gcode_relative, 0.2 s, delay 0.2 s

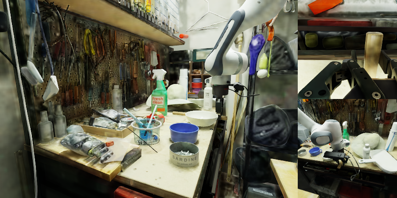R 356 -404 12, 0 0 -100, 2 100 0, 41. Camera 316 479 253, 44 -88 -17, -90 -44 -2

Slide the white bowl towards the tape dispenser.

G91 G1 X14.8 Y9.2 Z34.5 A3.8 B-0.2 C0.1 S39.9
